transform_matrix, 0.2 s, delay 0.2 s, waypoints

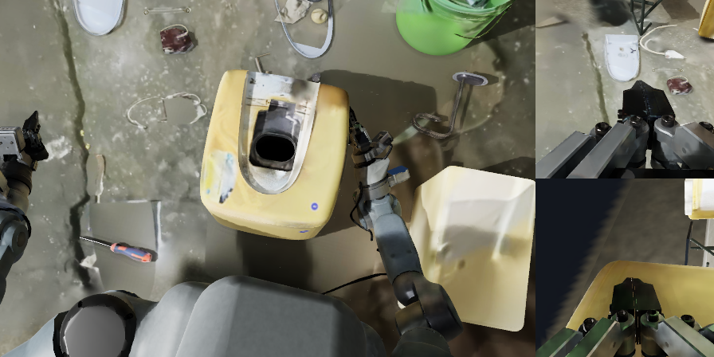R 569 -64 284, 73 55 42, 33 25 -91, 0. L 337 568 433, 88 24 -42, 26 -97 0, 0. Camera 104 17 1443, 20 5 -98, 23 -97 0
right matrix: 0.601 0.334 0.726 0.569 -0.799 0.251 0.547 -0.064 0.001 -0.909 0.418 0.284; gripper: 0.000
left matrix: 0.403 0.262 0.877 0.337 0.112 -0.965 0.237 0.568 0.909 0.003 -0.418 0.433; gripper: 0.000

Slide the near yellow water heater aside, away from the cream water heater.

right matrix: 0.662 0.319 0.678 0.560 -0.749 0.278 0.601 -0.028 0.003 -0.906 0.423 0.293
left matrix: 0.408 0.268 0.873 0.337 0.119 -0.963 0.240 0.568 0.905 0.006 -0.425 0.433
